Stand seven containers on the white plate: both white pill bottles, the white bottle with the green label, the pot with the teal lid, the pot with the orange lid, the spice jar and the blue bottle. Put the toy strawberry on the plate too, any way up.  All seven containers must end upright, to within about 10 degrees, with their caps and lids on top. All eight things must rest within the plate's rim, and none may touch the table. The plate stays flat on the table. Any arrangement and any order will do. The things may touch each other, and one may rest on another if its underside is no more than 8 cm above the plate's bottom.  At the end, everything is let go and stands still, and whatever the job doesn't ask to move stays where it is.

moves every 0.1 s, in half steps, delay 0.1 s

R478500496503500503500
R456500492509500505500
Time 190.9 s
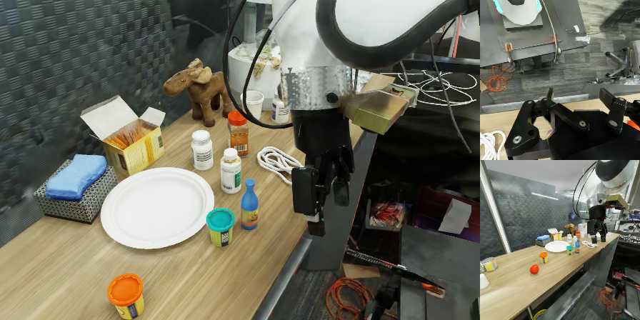C538 R533600338516592466443480420083e627496323

R426500488514500509500
R404498484517500511500
R403498486516500510500
R400500489518500509500
R396500492518502509500
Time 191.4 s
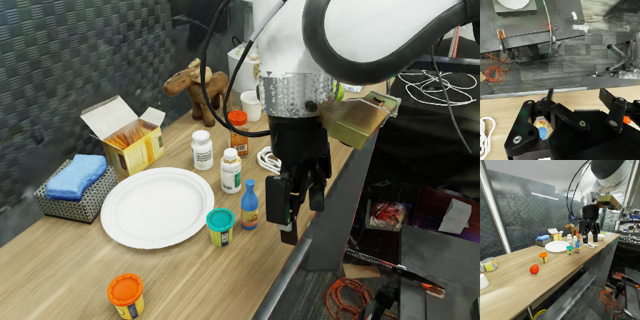C538 R521599334510596472446482418083e623496323

R394500493520502509500
R391500490519502511500
R389500489519502511500
R391500490519502511500
R388498491519502511500
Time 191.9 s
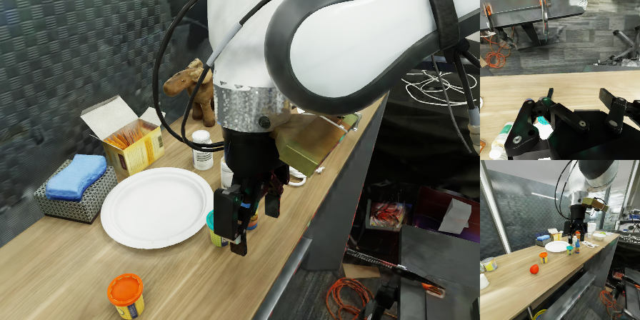C538 R503600332503598483447487416083e614497324

R386498490519502511500
R387498488519502511500
R387500488519502511500
R385500488519502511500
R385500488519502511500
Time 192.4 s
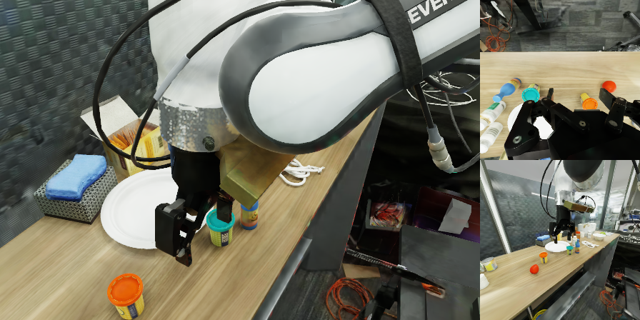C538 R486599329495600494448493415083e603500325

R390500487517502513500
R400502489515502512500
R411502493514502509500
R425502496512502509500
R439500497509502505500
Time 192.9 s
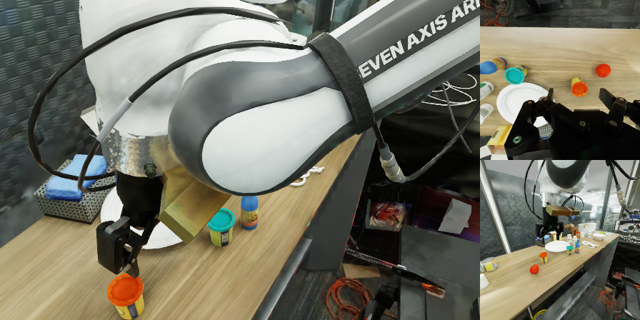C538 R471600326489599503449497414083e594503325

R448502498507502505500
R456502499507502505500
R460504500507502505500
R462506499507502505500
R464506500506502507500
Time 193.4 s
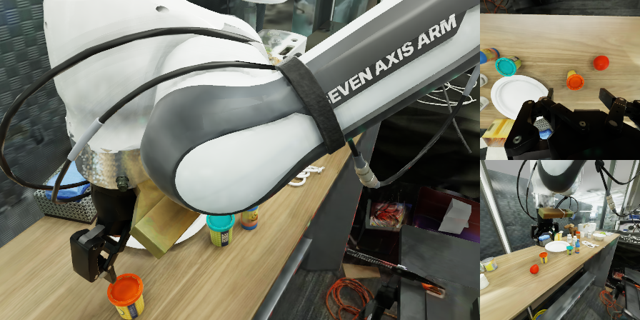C538 R465601326488599506449499414083e589505325

R464506500504502506500
R466504500505502504500
R472502500505502504500
R478500502
R482498502
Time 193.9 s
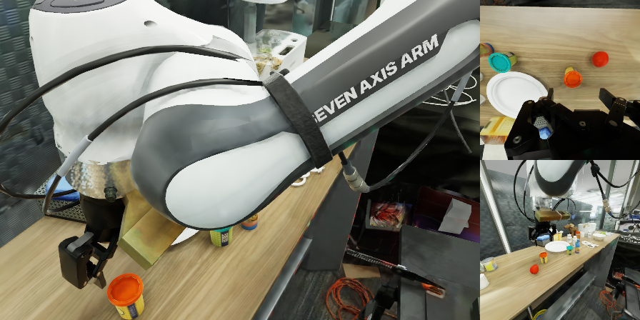C538 R462602325486599508449500414083e587506325

R484496503
R483496505
R485496505
R488498504
R490500503
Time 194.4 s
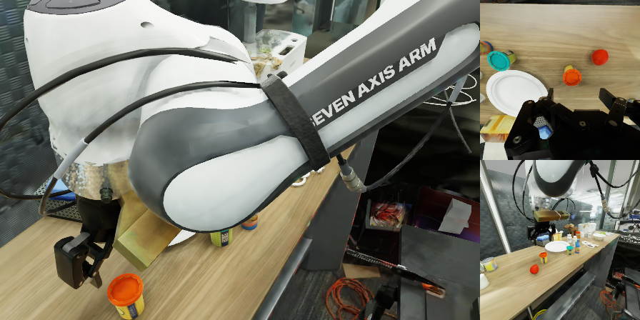C538 R461602325485599509449500414083e586507325

R495502502
hold
hold
hold
hold
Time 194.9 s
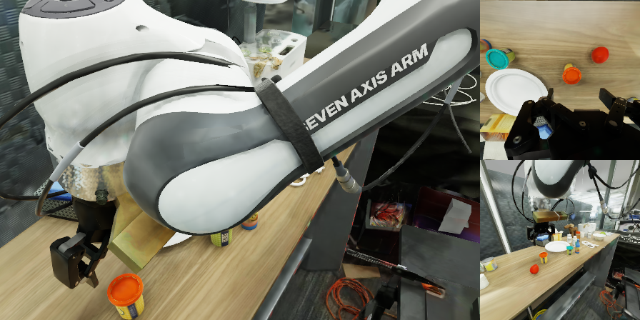C538 R460602325485598509449500414083e585508325

hold
R495522502
R488544504
R488566504
R493580502
R497584501
R504582500
R506566500
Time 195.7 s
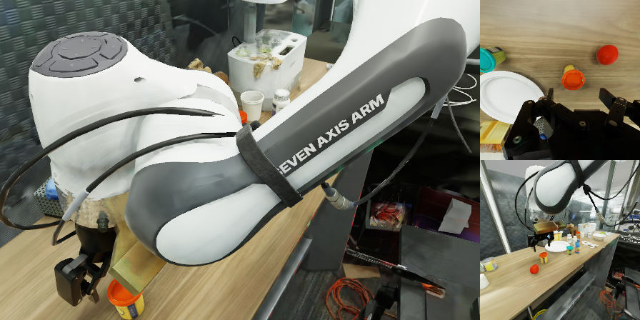C538 R457615326485598509449500414083e580511325

R509550499
R509534499
R509524499
R510516502
R510512502
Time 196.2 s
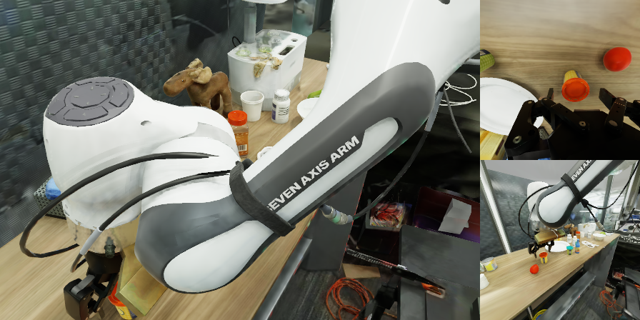C538 R457623326485598509449500414083e577513326

R510508502500500500460
R511504500500500500460
R511504500500500500460
R511504500500500500460
R510504502500502500460
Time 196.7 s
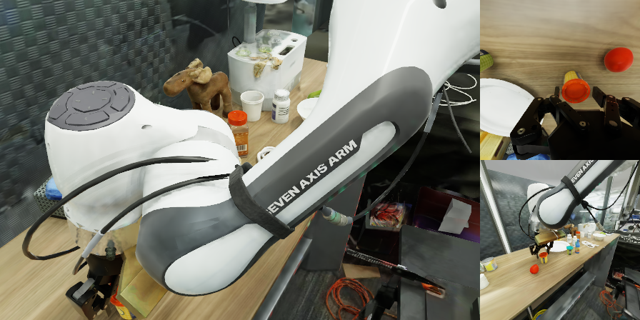C538 R457623326485598509449500414054e577513326

R510502502500502500460
R510502502500500500460
R510502502500500500460
R510502502501500498460
R510502502
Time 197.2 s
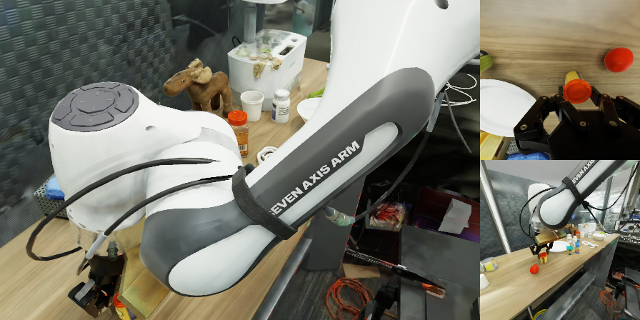C538 R457623326484598509449500414051e577513326

R508502501
R508502501
R506502500
R506480502
R503456503
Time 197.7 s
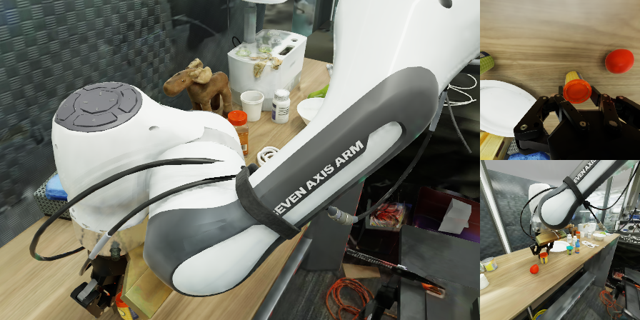C538 R458623326484598509449500414051e578512326

R500434534499512497490
R494412564498524499490
R485418586497532501490
R481434593496536500490
R479454586496534500490
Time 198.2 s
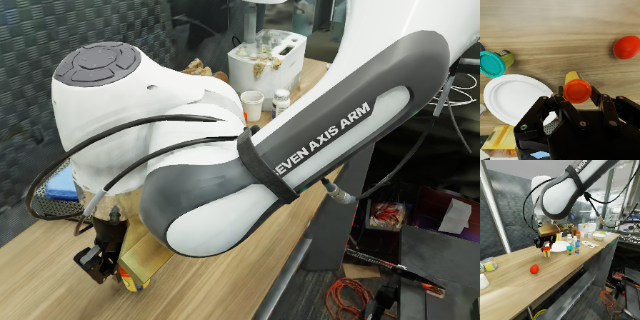C538 R460614338486598513438502422051e580511327

R476470583496534500490
R472476581494536500490
R470480576494534500490
R467484573493532502490
R465488566493528502490
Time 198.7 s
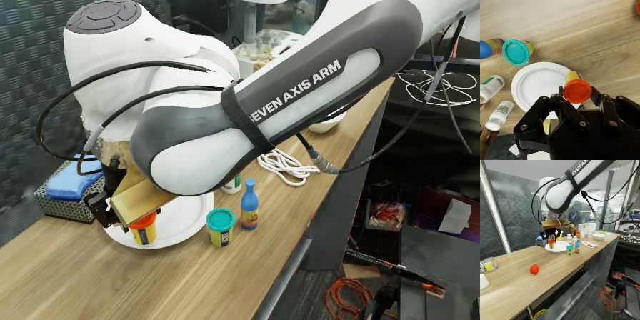C538 R460611355489598516422502437051e580511330

R465490555494526500490
R466490545494522500490
R467490532494516500490
R469496521493512502490
R471502510493508502490
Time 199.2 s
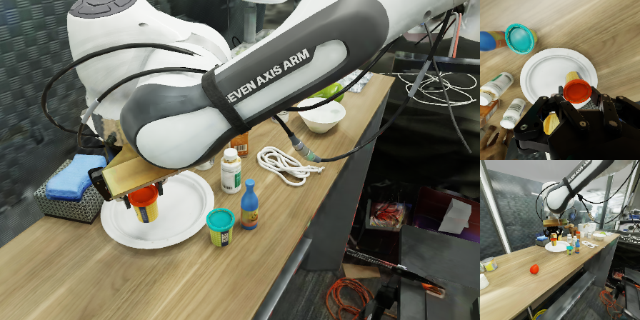C538 R459612365492598517414502448051e577514332

R472506507495506502490
R473506505495504502490
R470506506495504502490
R469506508495504502490
R468502507494504504490
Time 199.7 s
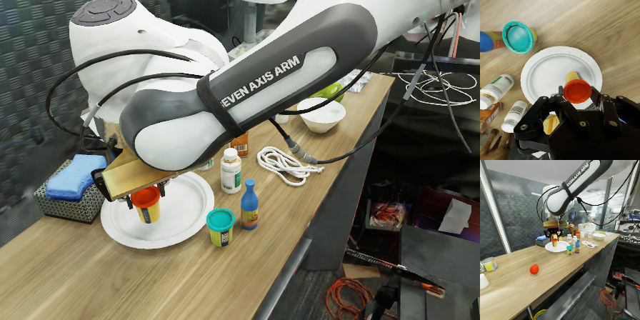C538 R459615367493598517413503451051e576515333

R469498503494502504490
R468494501494502504490
R467490498496500505490
R467490498496500505490
R468490499496500505490
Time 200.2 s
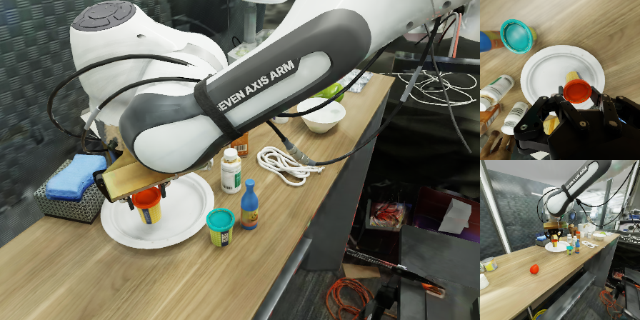C538 R459615367493598517413503452051e575516333

R471490498494500504490
R479494499
R487496500
R496498499
hold
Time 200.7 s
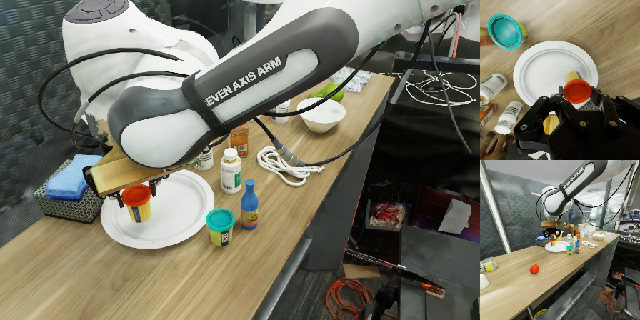C538 R454615367491598515412499453051e573517334

R505498498
R507498498
R507498498
R506498500
R504498500
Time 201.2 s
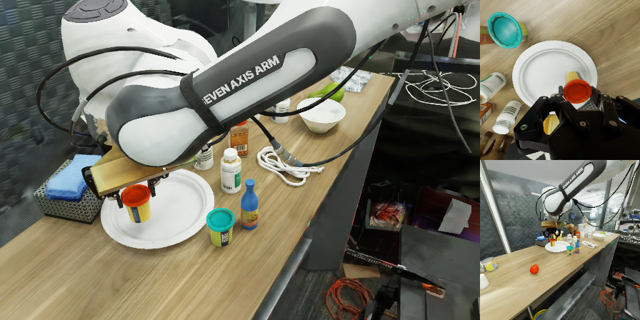C538 R455615367491599515413500451051e573518334

R504498500
R503496499
R503496499
R500508500
R496520500
R496520500
R494528498
R493532495
R489532494
R489528496
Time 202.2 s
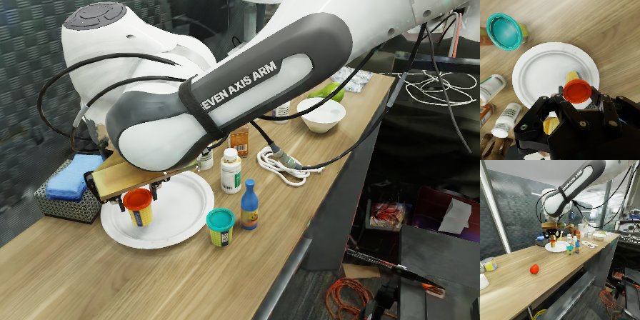C538 R455618366493599514413501451051e572518334

R488528498
R485528499
R485528499502502505490
R484526498502502505490
R483520500502502507490
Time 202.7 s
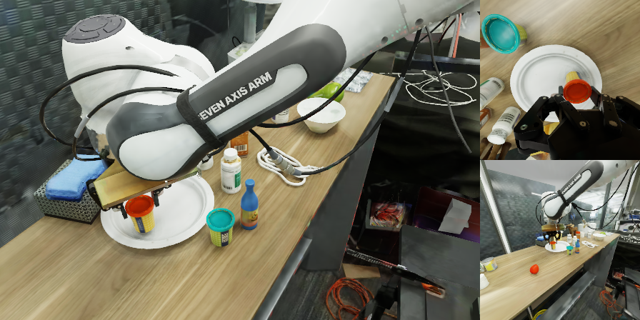C538 R456621366495599514413502451051e571519334

R483516500504502508490
R485512501504502508490
R485510501504502506490
R487510500502502505490
R487510500502502505490
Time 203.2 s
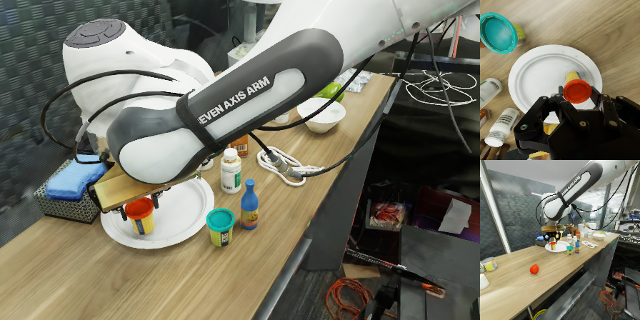C538 R455622366494599514413501451051e571520334

R489510500502502505490
R494508500
R497506501
hold
R503502503
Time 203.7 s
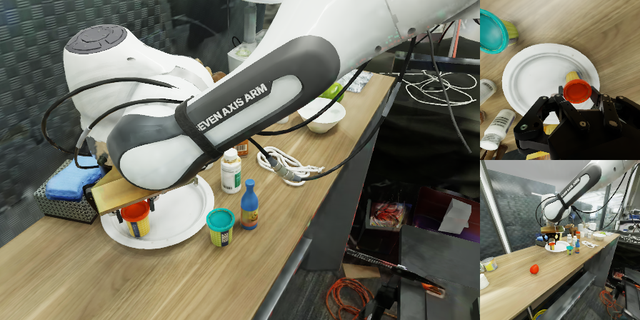C538 R453623366492599514412499452051e570521334

R503502503
R503500503
R503500503
R504500501
R504500501
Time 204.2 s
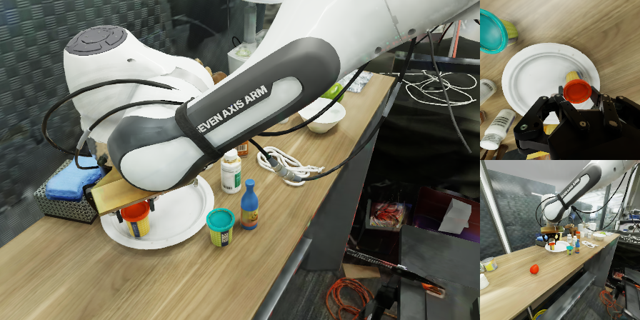C538 R453623366491599515412500452051e570521334

hold
hold
hold
R504500500500500500522
R504500500500500500522
R504500500500500500522
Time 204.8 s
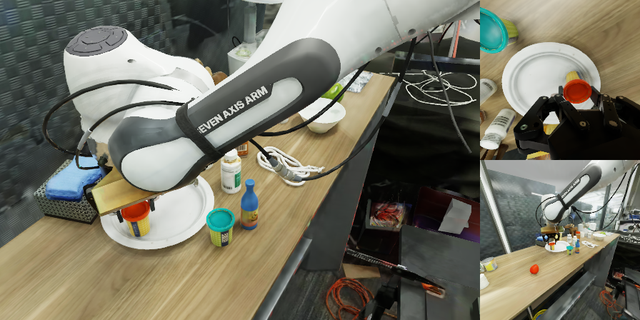C538 R454623366492599515412500452060e570520334

R502498501500500500516
R498494499500500500507
R498492499
R498492499
R498494499
